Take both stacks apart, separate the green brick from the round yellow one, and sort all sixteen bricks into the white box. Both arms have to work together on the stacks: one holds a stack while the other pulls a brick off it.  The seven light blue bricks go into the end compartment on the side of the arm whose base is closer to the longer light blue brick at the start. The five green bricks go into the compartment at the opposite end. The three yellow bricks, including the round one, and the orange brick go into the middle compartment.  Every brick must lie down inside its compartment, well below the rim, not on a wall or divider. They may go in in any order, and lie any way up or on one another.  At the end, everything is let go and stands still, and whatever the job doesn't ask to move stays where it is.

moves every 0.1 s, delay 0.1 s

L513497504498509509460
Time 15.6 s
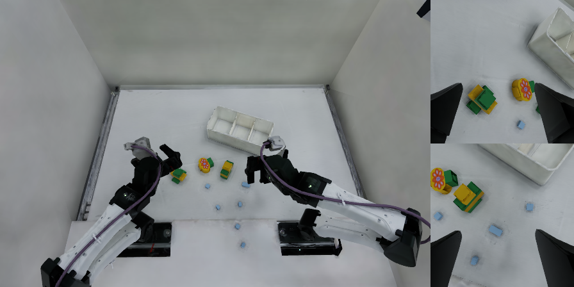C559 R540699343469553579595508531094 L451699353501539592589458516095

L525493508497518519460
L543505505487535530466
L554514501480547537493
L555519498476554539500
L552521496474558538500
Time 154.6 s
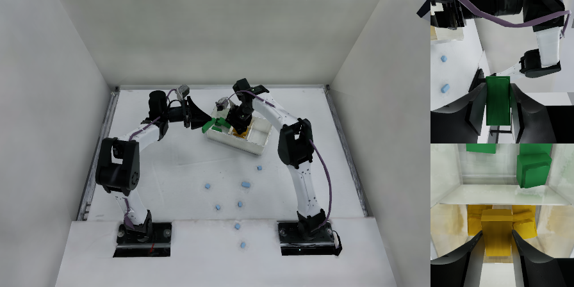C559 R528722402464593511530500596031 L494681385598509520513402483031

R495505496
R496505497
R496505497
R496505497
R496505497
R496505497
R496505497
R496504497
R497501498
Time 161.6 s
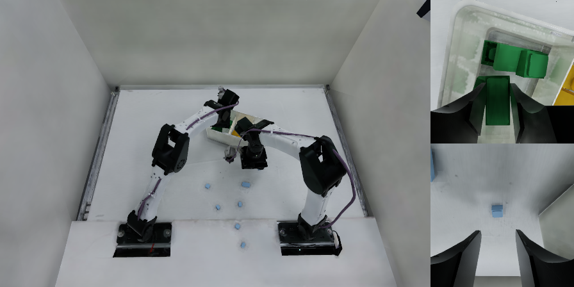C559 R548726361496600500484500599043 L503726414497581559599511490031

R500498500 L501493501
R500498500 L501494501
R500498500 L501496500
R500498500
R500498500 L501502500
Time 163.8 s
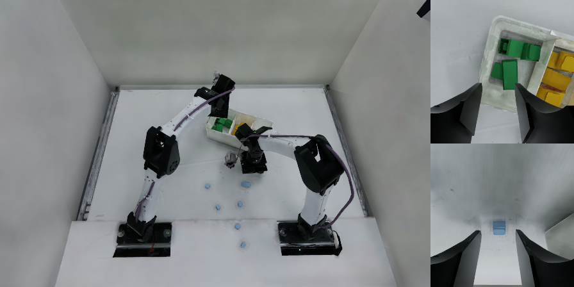C559 R548734360496600500481499598043 L497700411500579562599510488044

R499506501 L432466452489506505500
R499506501 L438471456490505504500
R499506501 L443475460491505503500
R499506501 L457484469492504502500
R499506501 L468494475492503502500
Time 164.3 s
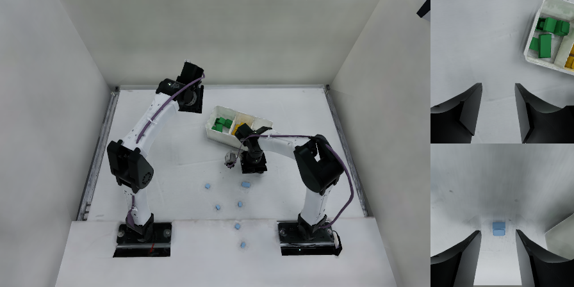C559 R548734360496600500481499598043 L472677398499578563599510489044

R499506501 L484508484492503502500
R499505501 L495518490491503502500
R499503501 L505527500492502502500
R498500502 L512531507494500501500
R498499502 L511531507494500501500
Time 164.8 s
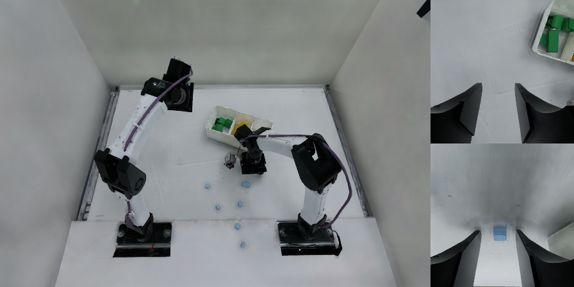C559 R548736360497600499482500598043 L466672394499577564599510490044

R499499501 L510531508494500501500
R499499501 L508530506493500502500
R499499501 L506529505493500502500
L506528505493500502500
L506527504493501502500
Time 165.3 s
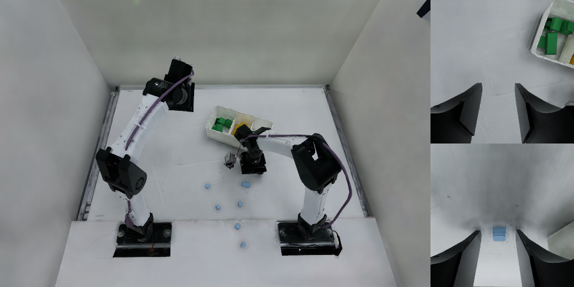C559 R548736360497600499482500598043 L467673395498577564599509491044

L506526504494501503500
L506526504494501503500
L506526504494501503500
L505526504493501502500
L505527504493501502500
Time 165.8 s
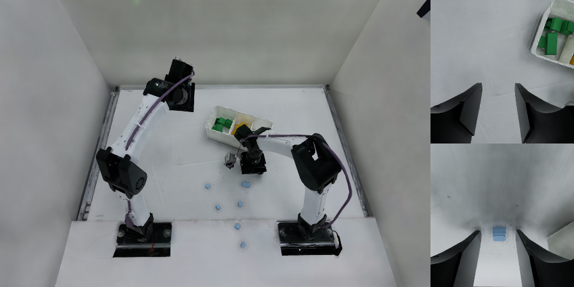C559 R548736360497600499482500598043 L467673395498576564599510492044

L505526504493501502500
L505526504493501502500
L505526504493501502500
L505526504493501502500
R500500500 L500500500500500500500
L500500500
L499494498
L499494498
L499494498
L499494498
L499494498
L499495498
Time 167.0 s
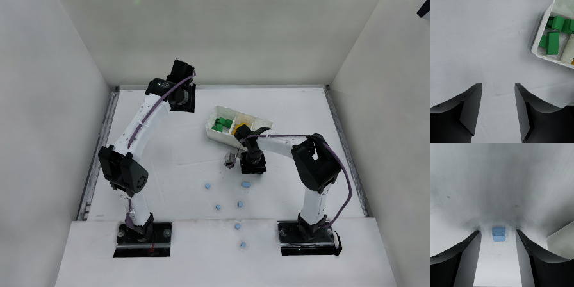C559 R548736360497600499482500598043 L468675396498577563599510491044

L500496498
hold
hold
hold
hold
hold
hold
L500500500
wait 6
R500500499500500500460
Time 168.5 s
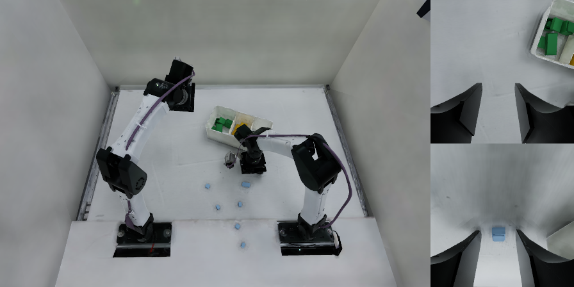C559 R548736360497600500482500598043 L467673395498576564599509492044

R500500499500500500460
R501500499500500500468
R501500500500500500486
R501500499500500500486
R500500500500500500486
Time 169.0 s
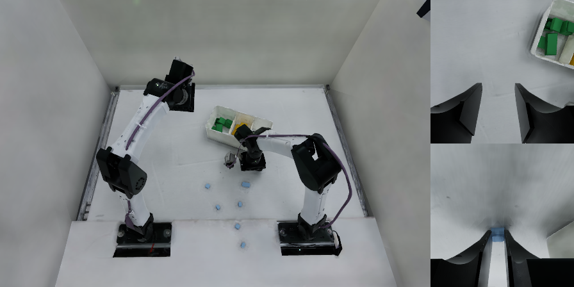C559 R548736360497600500482500598014 L467673396498576565599509492044

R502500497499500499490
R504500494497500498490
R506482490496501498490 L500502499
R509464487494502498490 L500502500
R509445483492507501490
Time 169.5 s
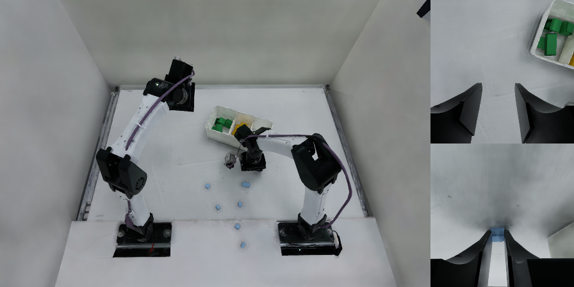C559 R549735359498600498482502598014 L467673395498576565599509492044

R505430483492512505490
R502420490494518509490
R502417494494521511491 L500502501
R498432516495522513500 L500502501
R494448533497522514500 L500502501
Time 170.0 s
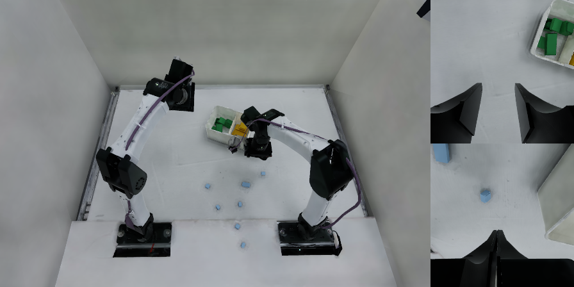C559 R549710361489599499497500600000 L467672395498576565599509492044

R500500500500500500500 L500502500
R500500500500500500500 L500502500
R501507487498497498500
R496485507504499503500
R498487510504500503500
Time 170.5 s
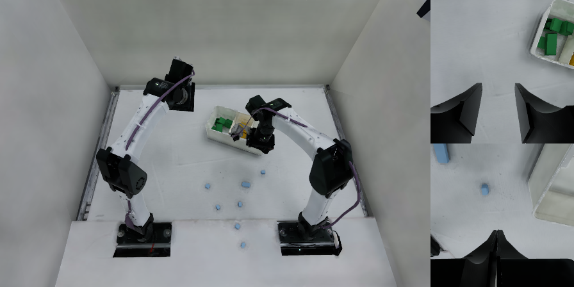C559 R549704364485599500506501600000 L467673395498576565599509492044

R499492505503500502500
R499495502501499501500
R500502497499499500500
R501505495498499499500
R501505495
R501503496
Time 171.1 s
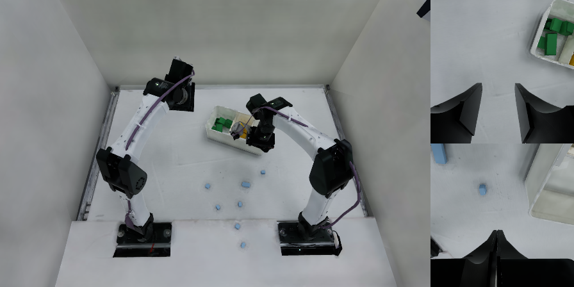C559 R550704364485599500506501600000 L467673395498576565599509492044

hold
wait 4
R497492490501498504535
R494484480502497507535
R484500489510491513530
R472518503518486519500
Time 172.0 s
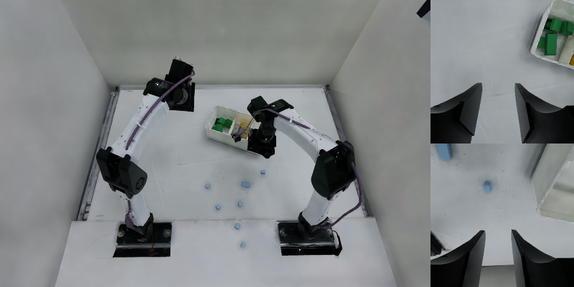C559 R551704361485599500506501600033 L467673395498576565599509492044

R475553506513485516500
R480577509508486511500
R487571507502491506500
R492559503499495504500
R496539504500500501500
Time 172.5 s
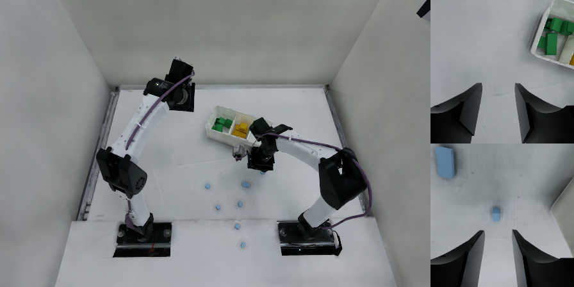C559 R550725356477597502494497600034 L467673395498576564599509492044

R501528503500504498500
R501518501500503498500
R502511500499503498500
R502507500499502498500
R500505501
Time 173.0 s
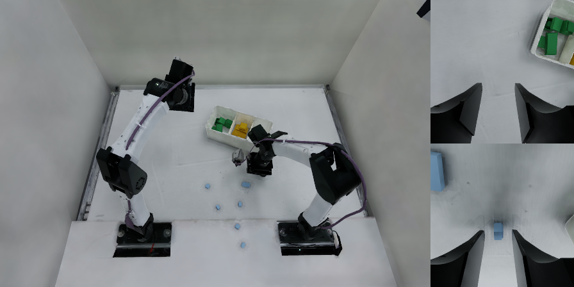C559 R551733355479598501495498600034 L467673395498577564599510492044

R500504501
R500504501
R499504501
R499504500
R499504500
R499504500
R499504500
R499504500
R499504501
R499502501
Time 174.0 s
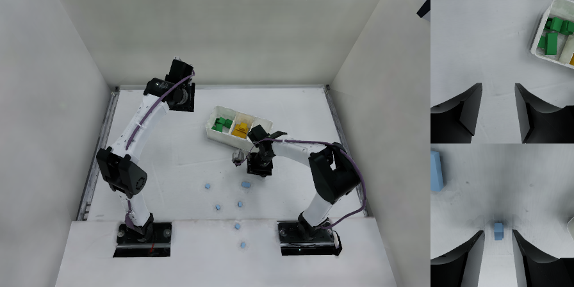C559 R551734355480598501496498600034 L467673395498577564599510492044

R498500502
R498499503
R498499503
R498500505501501503465
R497500507501502505465
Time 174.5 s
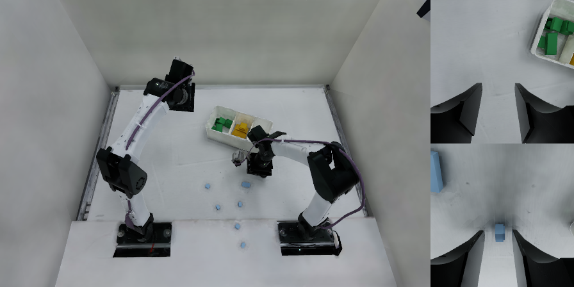C559 R552735355480598500497499600029 L467673395498577564599510492044

R500500503499502503476
R502501496497502502491
R503483489495502501491
R505464483493502500491
R504442480491505503491
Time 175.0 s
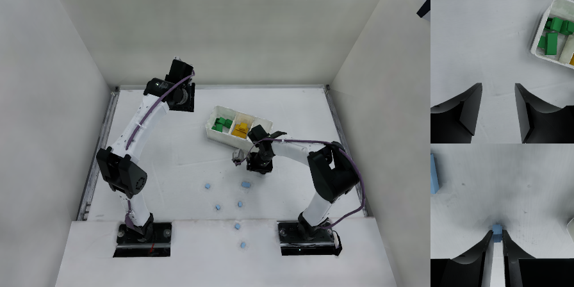C559 R552734355480598500498500600010 L467673395498577564599510492044

R500423483492508506491
R495417502494513510491
R493421518494516511491
R489440551498519513491
R485458576501519515491
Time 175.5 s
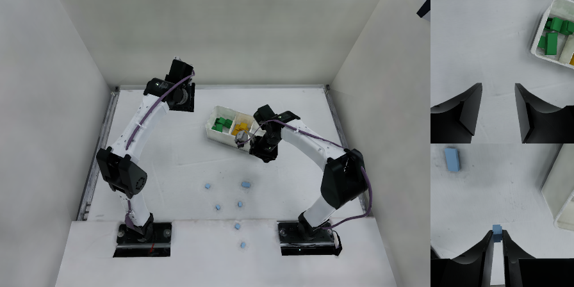C559 R550708360473596503510500600010 L467673395498577564599510492044

R483489597507518517491
R482509611513516518491
R486540586511511514491
R489560564508507510491
R492560531503503507491
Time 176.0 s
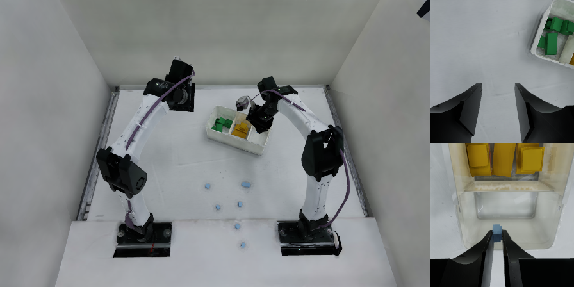C559 R547711393463591517531495595010 L467673395498577564599510492044

R495552512501501505491
R496538502501499502491
R496528500502498499491
R496516500501498499491
R499510498499499498491
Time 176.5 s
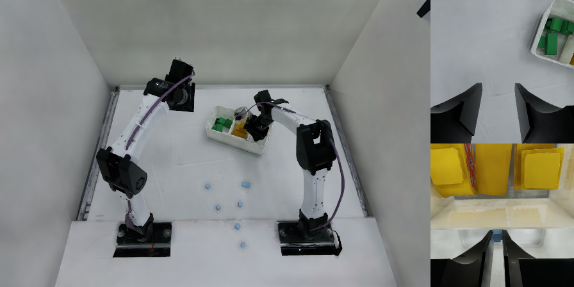C559 R547730395463592515533498594010 L467673395498577564599510492044

R499504499
hold
hold
hold
hold
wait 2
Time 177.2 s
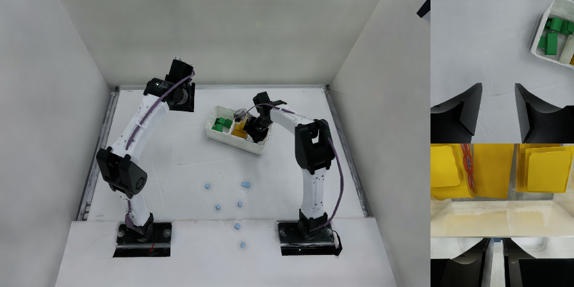C559 R547732394465593514533498594010 L467673395498577564599510492044

hold
hold
hold
hold
R499498501
hold
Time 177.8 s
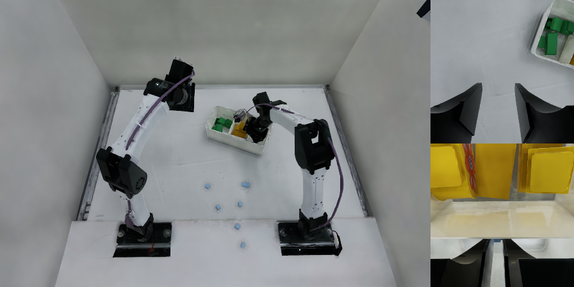C559 R547732394465593514532499595010 L467673395498577564599510492044

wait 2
R501500498500500500531
R502501495498500500531
R503482490497500499527
R505463485496500499500
R507445481495500498500
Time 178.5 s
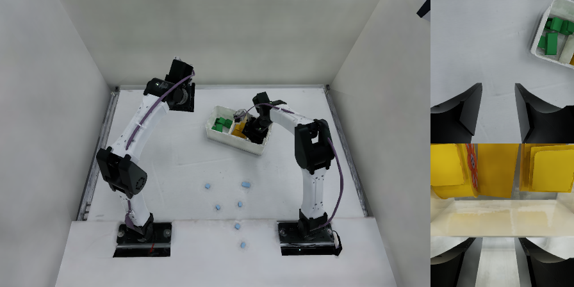C559 R547732393465593512532500595039 L467673395498577564599510492044

R508432478495501497500
R506421472497501495500
R502418466498501493500
R496441449497500491500
R492464435495500488500
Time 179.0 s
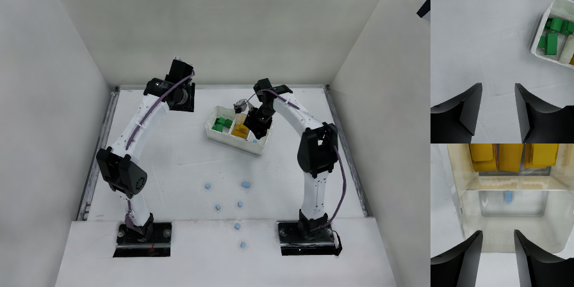C559 R546709389469595509531501595039 L467673395498577564599510492044

R485491430497500488500
R479508434501501488500
R477521437503501489500
R475526441506501490500
R476532447507500493500
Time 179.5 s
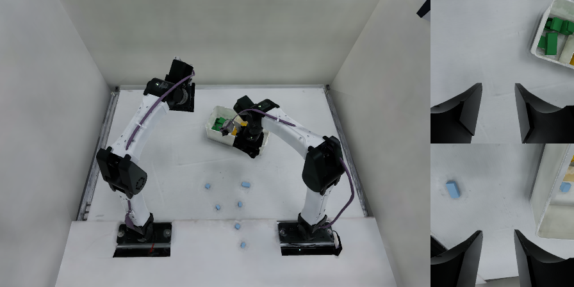C559 R537708361483599503523501597039 L467673395498577564599510492044

R477536451507499495500
R484544467505498495500
R490550480503498496500
R496546495502500498500
R501545500501501498500
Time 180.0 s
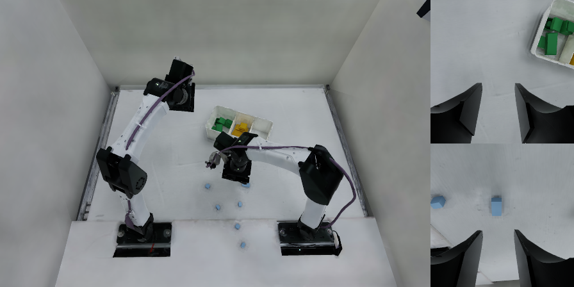C559 R530723342493600502513499599039 L467673395498577564599510492044

R504536500500502498500
R505528499500502498500
R506518499500503499500
R507512499500503498500
R507507499500503499500
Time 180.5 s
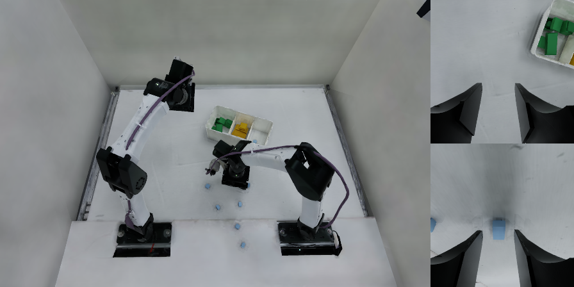C559 R530733341496600500512500599039 L467673395498577564599510492044

R506506499
R506506499
R506506499
R507506499
R507506499
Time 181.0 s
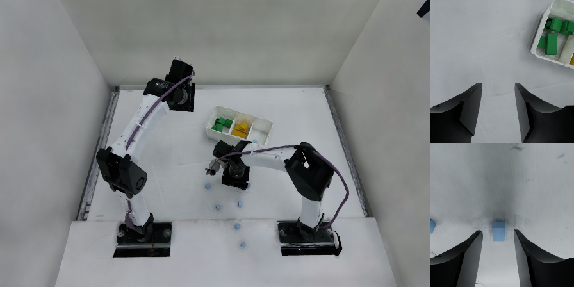C559 R530734341495600501513500599039 L467673395498577564599510492044

R507506498
R507506498
R507506498
R507505498
R506505498
R505504498
R504503500
R504503500
R504503500
R504503500
R504503500
R504503499
R504503499
R504503499
R504503500
R504503500
R504502500
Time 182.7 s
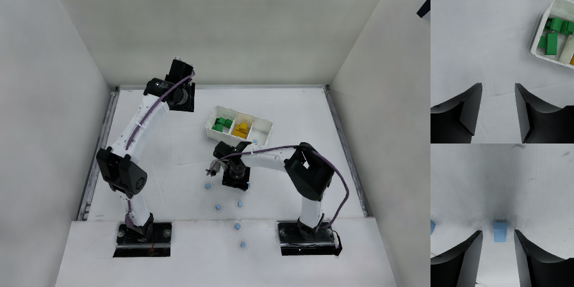C559 R531735341496600500513500599039 L467673395498577564599510492044

R503502500
R503502500
R503502500
R503502500
R503502500
R503501500
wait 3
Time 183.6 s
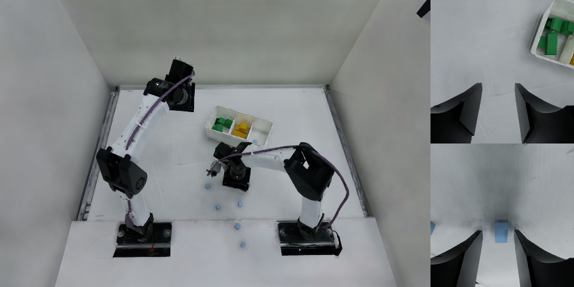C559 R531735340496600500514500599039 L467673395498577564599510492044

hold
R503497506502503501460
R505495510503507502460
R508495507502506501473
R509494502500503499486
R510478495498499497486
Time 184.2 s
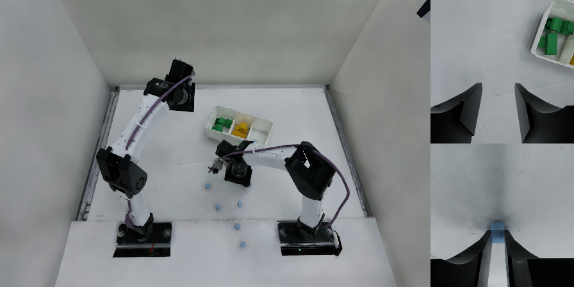C559 R533735342497600501519500598014 L467673395498577564599510492044

R512461491496496496486
R514442498494493499490
R511426508494491504490
R514428529494492508490
R519436541494494508490
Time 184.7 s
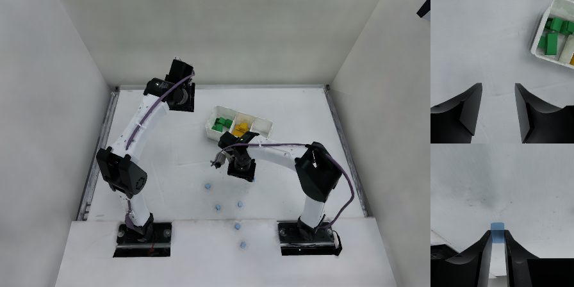C559 R536722345497600499518501598014 L467673395498577564599510492044

R522447555496496509490
R522455563498497510490
R520469573502498511490
R518478581505499512490
R513497593513499513490
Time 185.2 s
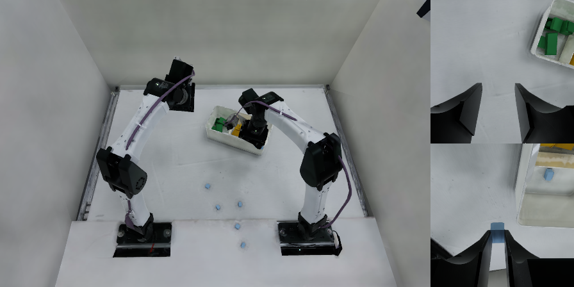C559 R545703374485599505524498597014 L467673395498577564599510492044

R508511603519499513490
R503543576515499510490
R498564553510498507490
R494565523504497505490
R492557508500496504490
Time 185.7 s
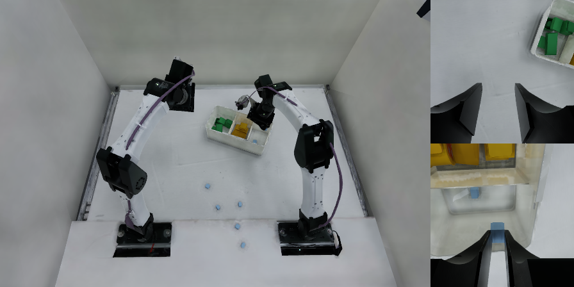C559 R553717400480596517532490594014 L467673395498577564599510492044

R489540502500497502490
R488529498500499500490
R489517497500499499490
R491510495499499499490
R492505497
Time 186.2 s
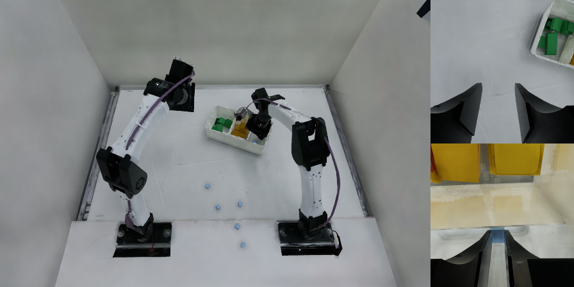C559 R553731398481597514532493594014 L467673395498577564599510492044

R494502498
R495502499
R494502499
R494502499
R494502499
R494502499
R494502499
R494502499
R494502499
R495502499
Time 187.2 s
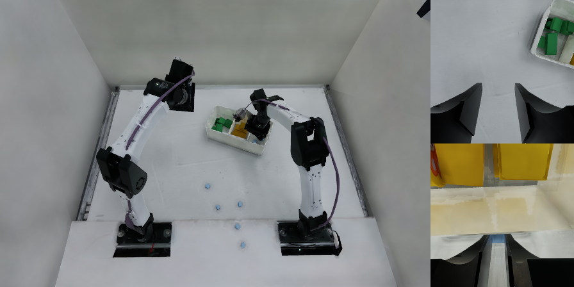C559 R552732398482597513532493595014 L467673395498577564599510492044

R497501499
hold
hold
hold
R501501497498500500526
R502501494497500500526
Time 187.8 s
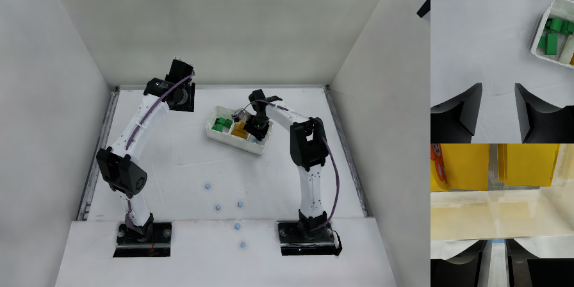C559 R551732397482597513531493595015 L467673395498577564599510492044

R504481488495500499524
R506460483494500499500
R506439479494500498500
R505420480496500499500
R497411471499499500500
